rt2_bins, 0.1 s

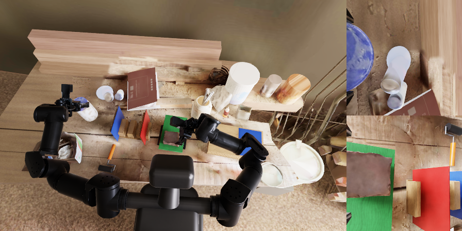R 401 -12 172, 0 52 -85, 100 -4 -2, 98. L 548 584 238, 67 -3 -74, -4 -100 0, 91. Camera -81 -14 1292, 49 2 -87, 7 -100 1

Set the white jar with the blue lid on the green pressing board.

0 129 109 133 128 128 129 20 130 111 141 130 125 132 131
